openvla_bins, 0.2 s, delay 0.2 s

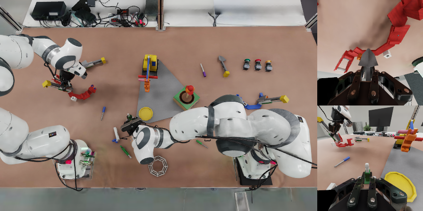R -184 78 1057, -37 -55 74, 90 -40 15, 16. L -607 -116 1048, -52 58 63, 54 79 -29, 26. Camera 1058, 0 -34 -94

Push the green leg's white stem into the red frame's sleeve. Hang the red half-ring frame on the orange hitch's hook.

128 127 126 128 128 128 0 128 128 128 128 128 128 1
